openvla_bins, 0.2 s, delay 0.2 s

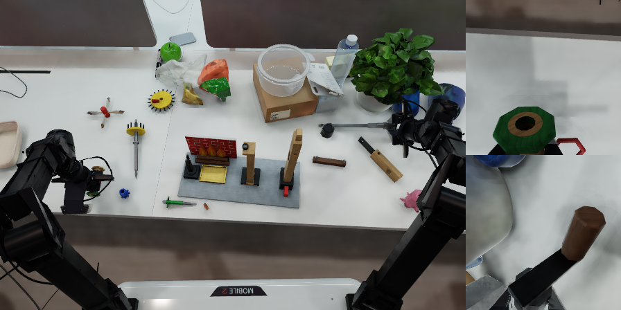R 488 -90 943, -11 -22 97, 15 96 24, 23. L -411 100 897, 3 46 89, -100 4 2, 21. Camera 863, -4 -48 -88

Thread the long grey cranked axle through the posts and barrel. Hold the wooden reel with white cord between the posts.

128 128 129 127 127 129 2 128 128 129 128 128 128 0
